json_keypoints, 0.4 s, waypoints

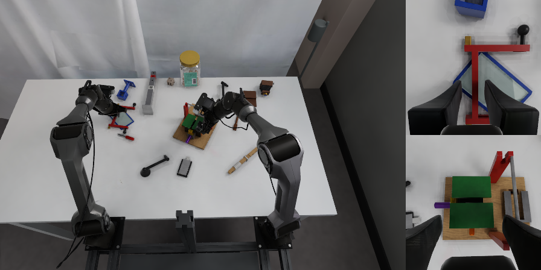R 406 -49 115, 21 47 -86, 91 -43 -1, 79. L 502 353 29, 26 -4 -96, -15 -99 0, 31. Camera -142 -38 951, 50 -1 -87, -1 -100 1
{"right": {"points": [380.9, -105.4, 217.9, 361.1, -27.9, 115.8, 450.5, -69.8, 114.3]}, "left": {"points": [471.2, 357.9, 145.1, 498.7, 327.5, 29.5, 506.2, 378.0, 29.2]}}

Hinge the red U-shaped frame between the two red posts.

{"right": {"points": [377.5, -109.6, 242.3, 358.3, -32.2, 139.7, 448.7, -74.2, 139.6]}, "left": {"points": [472.4, 355.3, 138.5, 499.5, 325.5, 22.7, 506.8, 375.7, 22.6]}}
